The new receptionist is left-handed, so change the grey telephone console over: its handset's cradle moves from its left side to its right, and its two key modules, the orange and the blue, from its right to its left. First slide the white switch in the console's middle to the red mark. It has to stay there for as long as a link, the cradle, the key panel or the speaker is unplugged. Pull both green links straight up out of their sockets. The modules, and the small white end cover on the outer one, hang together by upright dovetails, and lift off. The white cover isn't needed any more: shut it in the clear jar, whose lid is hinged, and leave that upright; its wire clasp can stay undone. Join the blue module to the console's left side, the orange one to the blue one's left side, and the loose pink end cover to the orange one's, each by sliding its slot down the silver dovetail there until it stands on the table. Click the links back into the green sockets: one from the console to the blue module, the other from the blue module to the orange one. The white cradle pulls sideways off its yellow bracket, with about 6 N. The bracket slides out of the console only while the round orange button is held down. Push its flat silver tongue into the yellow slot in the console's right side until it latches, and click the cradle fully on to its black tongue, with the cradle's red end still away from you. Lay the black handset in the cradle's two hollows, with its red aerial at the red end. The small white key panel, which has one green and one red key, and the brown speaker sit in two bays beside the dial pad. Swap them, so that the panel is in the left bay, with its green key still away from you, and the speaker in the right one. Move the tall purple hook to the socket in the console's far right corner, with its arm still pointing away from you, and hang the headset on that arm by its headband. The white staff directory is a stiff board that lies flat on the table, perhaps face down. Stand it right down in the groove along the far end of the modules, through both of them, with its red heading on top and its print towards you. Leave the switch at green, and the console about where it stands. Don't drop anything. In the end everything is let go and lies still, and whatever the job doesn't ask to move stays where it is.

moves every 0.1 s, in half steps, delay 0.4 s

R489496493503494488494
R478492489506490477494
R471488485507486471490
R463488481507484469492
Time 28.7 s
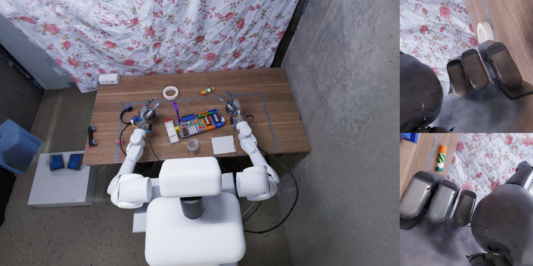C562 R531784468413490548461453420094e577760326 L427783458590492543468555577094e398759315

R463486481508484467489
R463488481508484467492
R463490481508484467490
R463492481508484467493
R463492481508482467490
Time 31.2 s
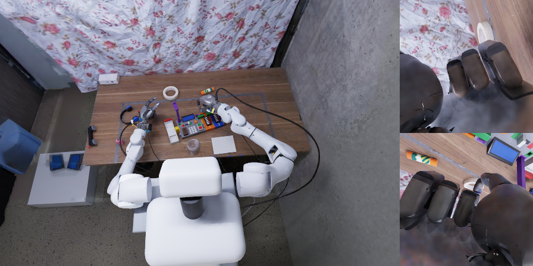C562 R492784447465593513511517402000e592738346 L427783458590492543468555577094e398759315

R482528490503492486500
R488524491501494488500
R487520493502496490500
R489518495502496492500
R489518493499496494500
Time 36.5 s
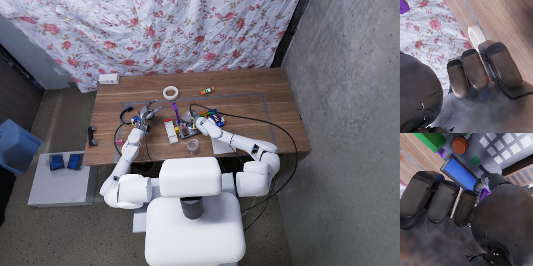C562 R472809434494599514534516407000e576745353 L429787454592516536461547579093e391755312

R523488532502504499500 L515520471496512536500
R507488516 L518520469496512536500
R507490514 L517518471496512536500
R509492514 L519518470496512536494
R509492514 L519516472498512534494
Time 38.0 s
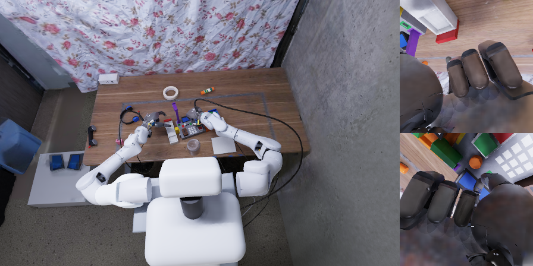C562 R480809438497600508534509406000e579741355 L438802433540591508457511589079e374737312

L512510484497506520500
L514510483498508518500
L515508487497506512500
L509508490497504512500
L511508490499504514500
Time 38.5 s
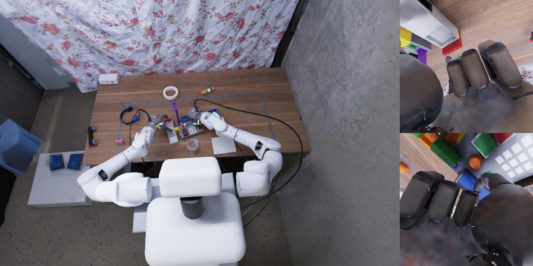C562 R480809438497600508534509406000e579741355 L441806428518598504461504592079e374736316

L513508487499506514500
L514510485497506512500
L508506492499504506500
L507502497
hold
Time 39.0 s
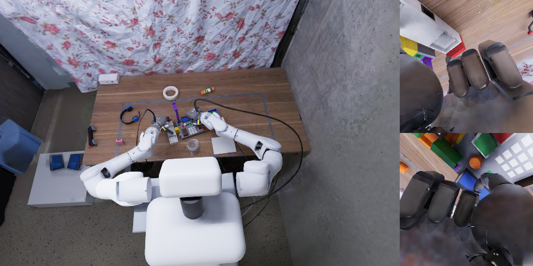C562 R480809438497600508534509406000e579741355 L442808425504600502465500594079e375737319

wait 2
R498506500
R499512498
R499516496
R499520494
R497522493
R496520491
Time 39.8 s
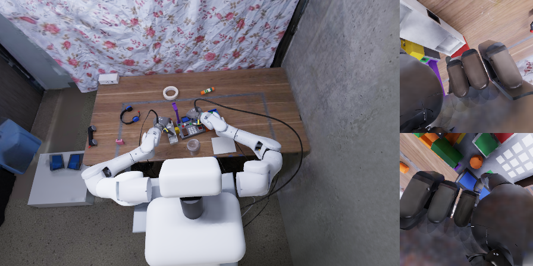C562 R480809438497600509533509406000e579741355 L444809424500600501467499594079e376737321

R496520491
R496522491
R498520491
R496522489499496498500
R496522491
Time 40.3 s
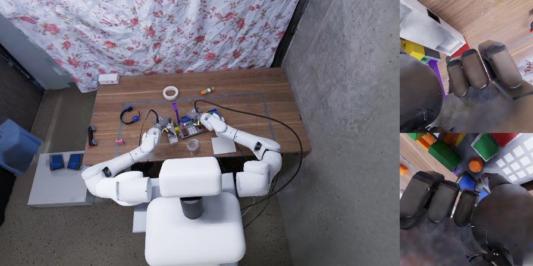C562 R480812438497600509533509406000e578742354 L444809424500600501467499595079e376737321

R496518493
R497512495
R497508493
R497506493
R497506493
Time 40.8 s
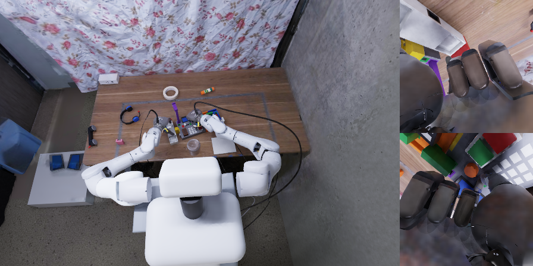C562 R480815438498600509534509406000e577743354 L444809424500600501467499595079e376737321

R497506493
R497506493
R500500500
hold
R502498500
R502498499
hold
R504498499
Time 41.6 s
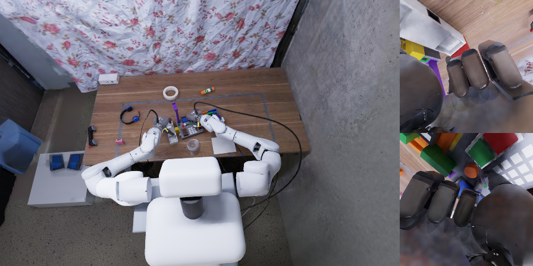C562 R480816438498600509535509407000e577743354 L444809424500600501467499595079e376737321

R504500499
R504504499
R504508499
R504510499
R507510497
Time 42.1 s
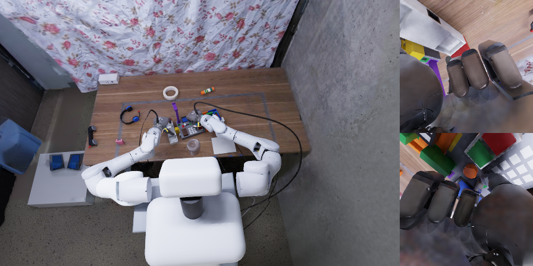C562 R480816437498600508535509407000e577743354 L444809424500600501467499595079e376737321

R507510496
R507510496
R507510496
R507510496
R507510496
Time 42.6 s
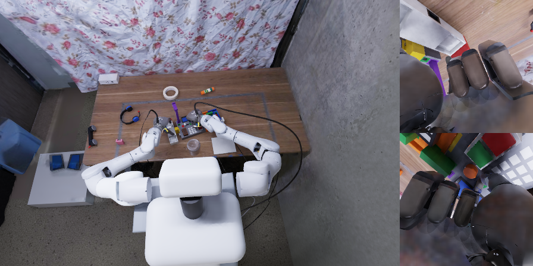C562 R480816438497600509535510407000e578743354 L444809424500600501467499595079e376737321

R507510496
R507510496
R507510496
R507510496
R507510496
R507510496
R507512496
R507512496 L497514495
R507510496 L496524493
R507510496 L493532488
R507510496 L495528488
R507510496 L496518493
R507510496 L499516496
R507510496 L499516498
R507510496 L499520496
R507510496 L499520496
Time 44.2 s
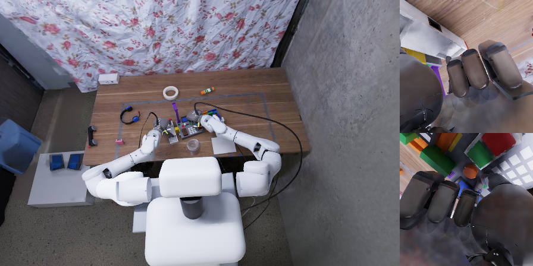C562 R480816438497600509535510407000e578743354 L443813423500600502468499595078e377738319

R507510496 L499516496
R507510496 L499512496
R507512496 L499508496
R507512496 L499508496
R507512496 L499508496498500501460
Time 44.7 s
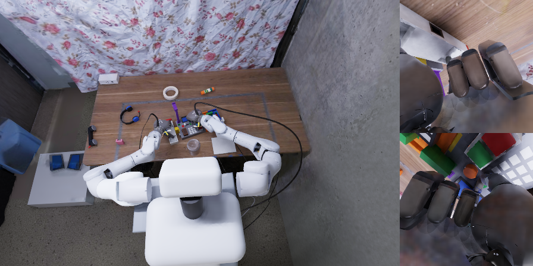C562 R480816438497600509535510407000e578743354 L443816423500600502468499595078e377739319

R507512496 L499506496498500501460
R507512496 L493510494496498501460
R507512496 L493510494498498501460
R507512496 L493508494498498501460
R507512496 L495508495
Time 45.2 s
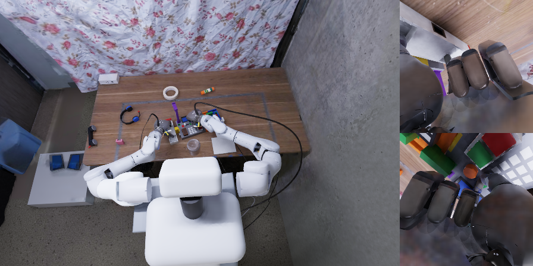C562 R480816438497600509535510407000e578743354 L444816423500600502468498595065e378740319

R507512496 L495508495
R507512496 L495508495
R507514496 L495508495
R507514496 L495508495
R507514496 L495508495
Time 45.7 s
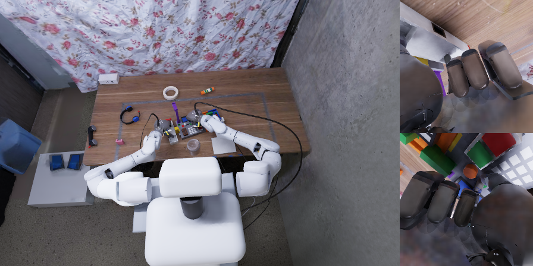C562 R480816438497600509535510407000e578743354 L444816423500600501467499595065e378740319

R507512496 L495508495
R508512494 L495508495
R508510494 L491506494
R508510494 L490504491
R508512494 L482504490
R507514496 L478504489
R507516496 L471504491
R509516496 L469504491
R510514494 L474504490
R510512494 L480504489
R510512494 L480504491
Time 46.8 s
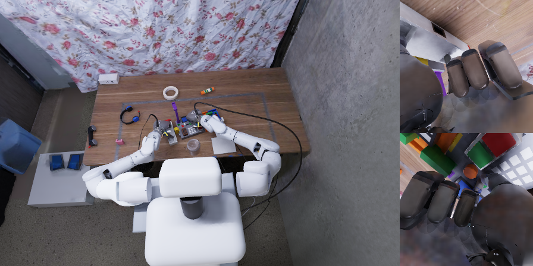C562 R480816438496599510535510407000e577743354 L442816422500600501468499595065e376739318

R510512494 L478504491
R510514494 L483504492
R510516494 L485504492
R510516494 L486504490
R510516494 L485504492
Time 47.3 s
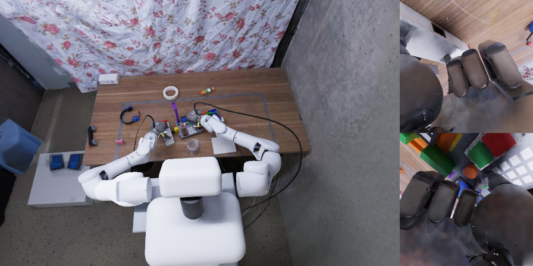C562 R480816438496599510535510407000e577743354 L437816420500600501467499595065e374736316

R510516494 L485504492
R510516494 L481504492
R510516494 L483504492
R510514494 L489504493
R510514494 L495504495
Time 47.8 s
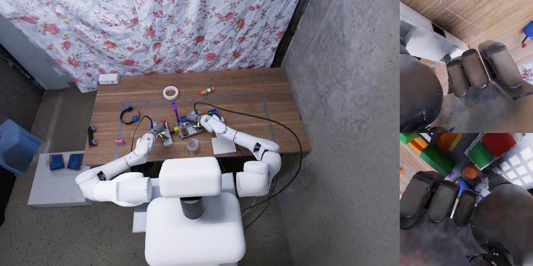C562 R480816438496599510535510407000e577743354 L434816419500600501467499595065e372734314

R510514494 L497504495
R510514494 L497504495
R510512494 L497504495
R510512494 L497504495
R510512494 L497504497
R510514494 L499504498
R507492497 L498482500
R504472499 L498462501
R503466505500496498500 L491448529502496500490
R501464515504492499500 L484436560506492499490
R505476514502494499500 L486444558508494500490
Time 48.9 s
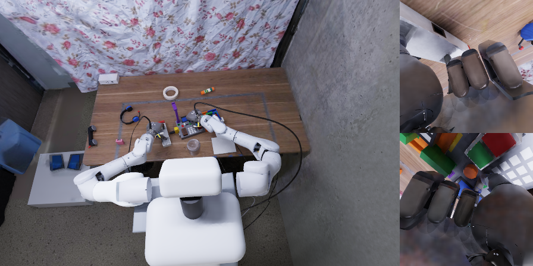C562 R480816438497600509535510407000e577743354 L432816418499600500467499594065e371733313

R508484510502488499500 L491458566508490500490
R508488510503482497500 L493470574504484499490
R515490516503482495500 L494468587506480499490
R509492512503488497500 L497470565506488499490
R509492512501488494500 L504480563506486499490
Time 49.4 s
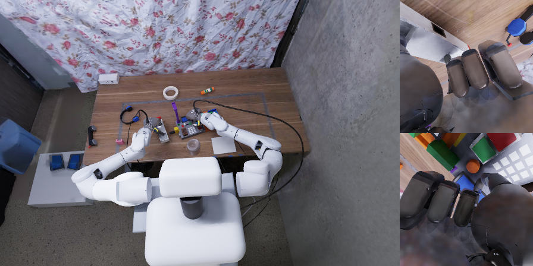C562 R480812437498600508541508409000e579740356 L428809424499600498462501592065e371731317

R508494508499482494500 L501490574504480499490
R509490512501480494500 L506490586504478499490
R509490514503488497500 L503484566506486501490
R509492512501486494500 L507492565506486501490
R508494508501482494500 L505504573504480501490
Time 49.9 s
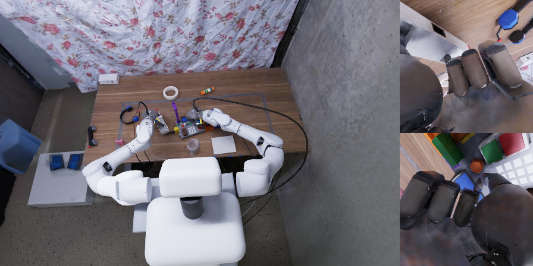C562 R481811437501600509555507416000e580736359 L426807438499600498448501585065e378737326

R507490512501480494500 L512508579504478499490
R507490512501486496500 L508498562504486499490
R507490514503488497500 L506498553504488501490
R505492512503486495500 L504500552504488501490
R504494509501488494500 L509500549504490501490
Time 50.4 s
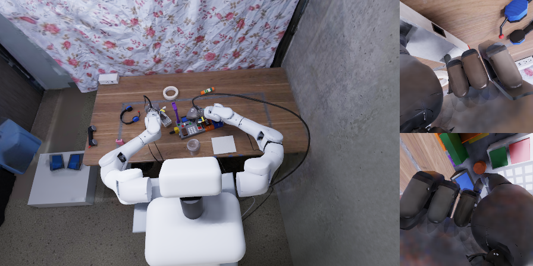C562 R483810438504600509568504426000e579731363 L426810453500600498434501575065e392742339

R504492509501490496500 L506496545506492501490
R504492509500492498500 L505494538506492501490
R504494509500494498500 L505492532504494501490
R506492510501482494500 L503486523
R508492510502470492500 L502482519
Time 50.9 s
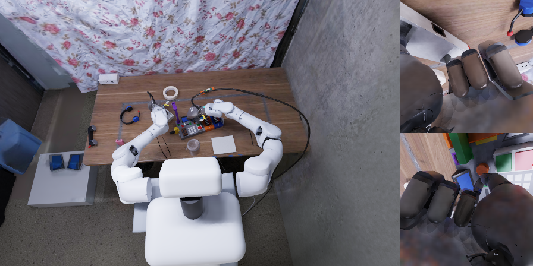C562 R484810439507599510576501435000e577727367 L428814463500600498426501567065e404743348

R510486517502468490500 L503482515e507506497
R512486519502468490500 L505482514e507506497
R510486517502470490500 L504488509
R511488515500474490500 L502488509
R505490514501486494500 L502488511
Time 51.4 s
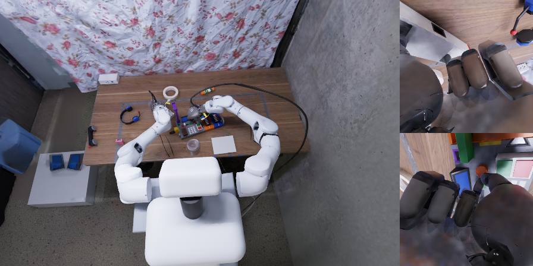C562 R486809439510599511587497450000e571723371 L428815467499600498423500564065e409743351

R499490512 L501492506
R501496506 L501494504
R501496504
R501496504
R501496504
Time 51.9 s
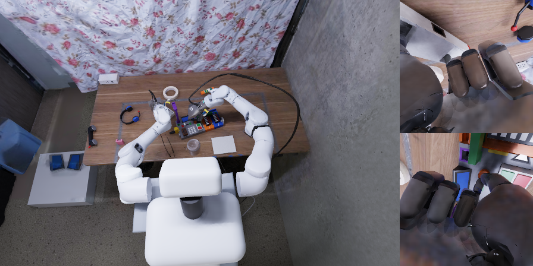C562 R488808440514598514595491469000e560715378 L428814468499600500423500564065e410744351

R501498504
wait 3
L500508500
L500512500
L500514498
L498516500
L500516500
L498516500
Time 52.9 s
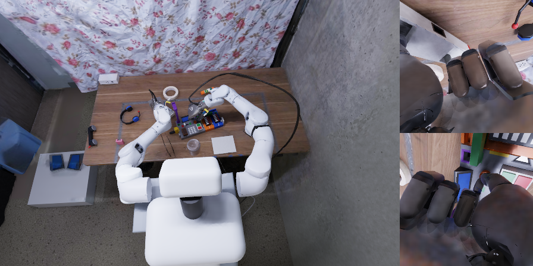C562 R488808441514598514595491469000e560715378 L428814468499600500424499565065e411744351

L498516500
L499518498
L500500500500500500490
L500500500
hold
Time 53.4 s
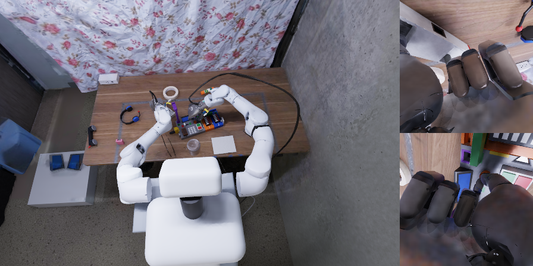C562 R488808441514598514595491469000e560715378 L429816469499600501424499565065e412745351

hold
L500502500500500500517
L500500500500500500517
L500500500500500500513
hold
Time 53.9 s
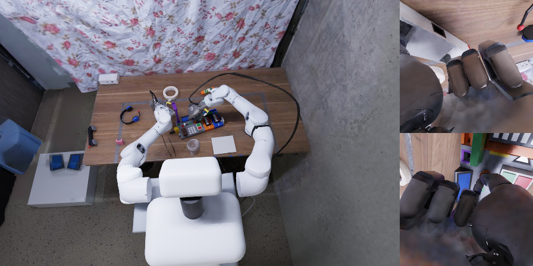C562 R488808441514598514595491469000e560715378 L429816470499600501424499565065e413745351

L500502498
hold
L499474496
L500444492
L508444473501508504493
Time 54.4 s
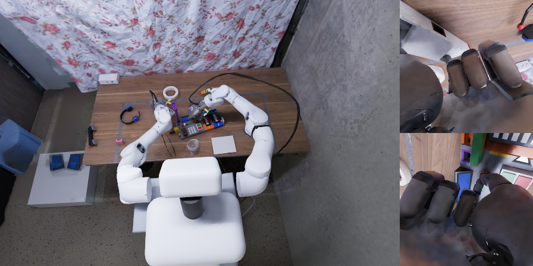C562 R488808441514598514595491469000e560715378 L429816470499600502424498565075e412744351

L522460452499514506493
L518488457497510503500
L519494453497512503489
L521492439497514505489
L525492430497516505500e463506465
L520498451497510503500e482512473
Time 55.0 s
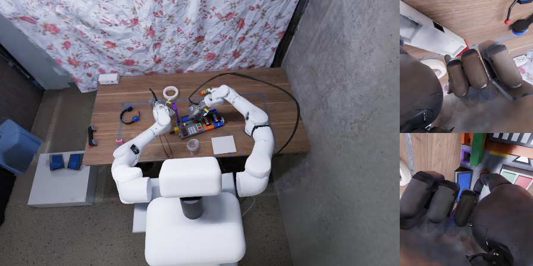C562 R488808441514598514595491469000e560715378 L431807463497600500427498568071e404743349

L520504449495510503489
L522498440497514505489
L527498430494518507500
L520502449495512505500
L525502456497514505491e489512475
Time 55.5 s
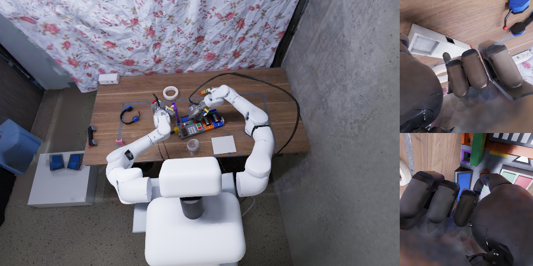C562 R488808441514598514595491469000e560715378 L436805450493600498434497575055e397743343

L532504452496518507491e490514471
L534516442493518504500
L523510456495514503500
L525506473497512503500
L527506482497510505500
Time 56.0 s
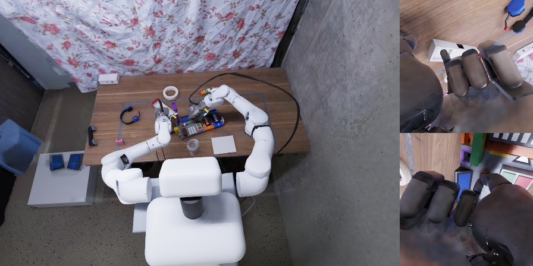C562 R488808441514598514595491469000e560715378 L442804438487599497445496584040e392743339

L528504486497510503500e513512497
L525502491500508502500e512514495
L516504492498504501500
L514502493498504501500
L513500497500504502500
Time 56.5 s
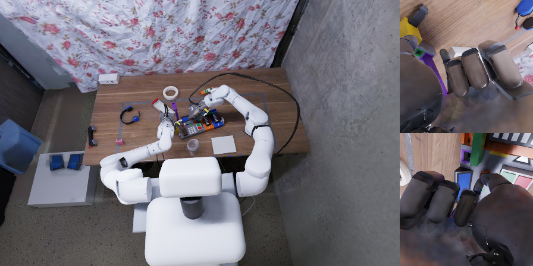C562 R488808441514598514595491469000e560715378 L449806429483598495455497589038e391744336

L513500497500506502500
L515502495500506502500
L509500496e507510496
L505500497e507508496
hold
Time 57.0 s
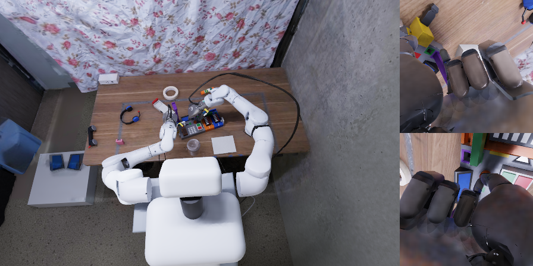C562 R488808441514598514595491469000e560715378 L453806427481598494459498591038e392745336

hold
hold
R498504500
R496510499
R497512497
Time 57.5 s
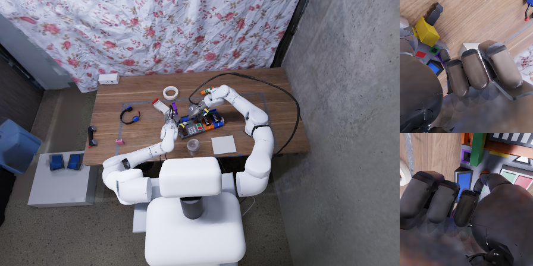C562 R488808441514598514595491469000e560715378 L454807426480598494461498592038e393746335

R499516496
R499520496
R499518494
R499518494
R499520496
R499518496
R499518494498500501500
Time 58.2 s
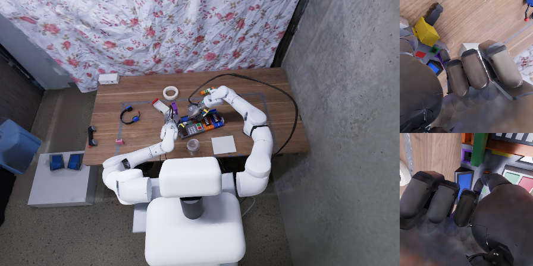C562 R487810442513598515595492469000e559716378 L454807427480598494461498592038e393746335

R499518496
R499518494
R499512494
R501506494
R503506495
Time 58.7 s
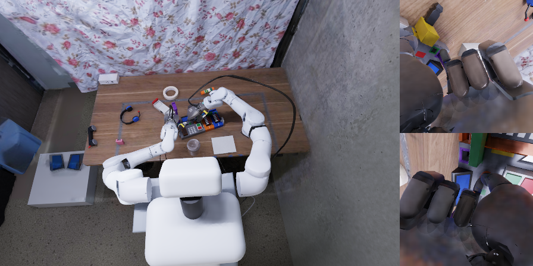C562 R486813441512598515595493469000e557717378 L454807427480598494461498592038e393746335

R503506497
R503506497
R503506497
R501504496
R501504496
R500500500
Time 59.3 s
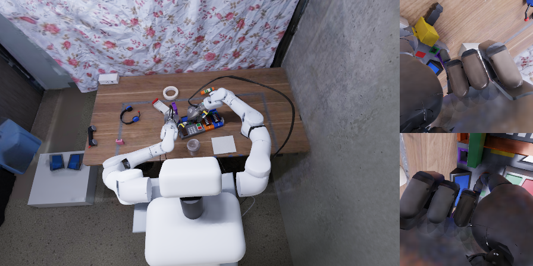C562 R486814441512598514595493469000e556717378 L454807427480598494461498592038e393746335

R500500500
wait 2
R502498500
R504504501
R506508499
R506512499
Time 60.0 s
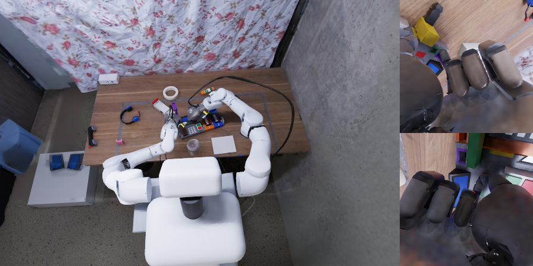C562 R486814441513598514595492469000e555717378 L454807427480598494461498592038e393746335

R508516500
R510518500
R510516500
R511516498
R511514498
R511512498
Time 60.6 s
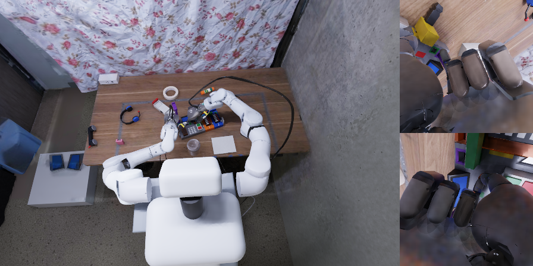C562 R486815441511598514595493469000e555718378 L454807427480598494461498592038e393746335

R511512498
R511512498
R511510498
R511512498
R511512498
